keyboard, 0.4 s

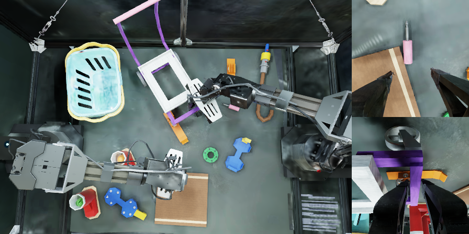R 48 787 135, -28 94 -18, 51 -1 -86, 14. L -43 810 -70, -22 97 6, 27 1 96, 52. Camera 866, -1 99 15, 100 1 0

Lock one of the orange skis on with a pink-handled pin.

R> x14 L> a2 f13 w4
